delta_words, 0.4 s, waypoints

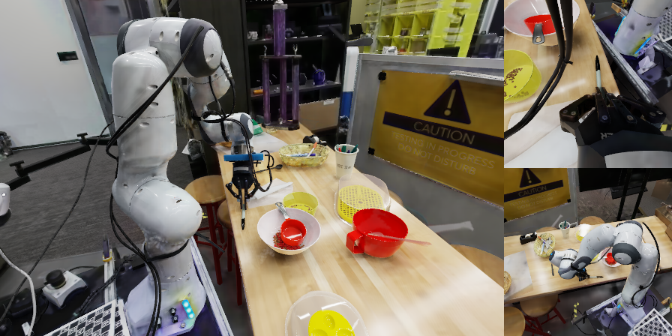R -61 536 726, -2 76 -65, -100 -1 2, 9. Camera 551, -3 47 88, 100 6 0

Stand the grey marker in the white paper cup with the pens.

R up 26 near 2 tipaway 0 close 9
